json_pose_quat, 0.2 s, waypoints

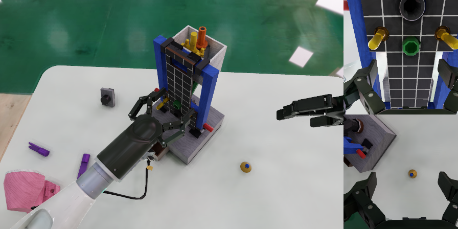R 463 -260 224, 27 36 -89, 1 -93 -37, 92. L 532 -2 202, 75 -66 1, 66 75 -1, 90. Camera 238 -3 651, 49 4 -87, 2 -100 -3
{"right": {"position": [0.463, -0.260, 0.224], "rotation": [0.190, -0.973, 0.022, -0.133], "gripper": 0.092}, "left": {"position": [0.532, -0.002, 0.202], "rotation": [0.665, 0.244, 0.660, -0.251], "gripper": 0.090}}

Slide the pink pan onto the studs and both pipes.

{"right": {"position": [0.463, -0.261, 0.224], "gripper": 0.093}, "left": {"position": [0.507, 0.025, 0.199], "rotation": [0.663, 0.246, 0.663, -0.247], "gripper": 0.091}}
